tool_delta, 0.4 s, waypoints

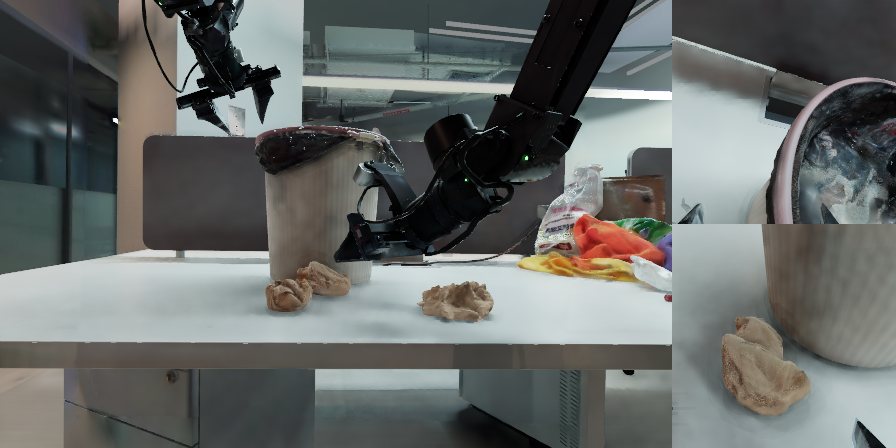R 39 48 503, -65 47 60, 68 0 73, 88. L -168 -172 648, 10 52 85, 92 -38 13, 57. Camera 112, 0 1 100, 100 -2 0

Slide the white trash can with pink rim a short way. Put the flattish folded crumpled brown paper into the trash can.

R503498510504498499500 L504506507500499499499
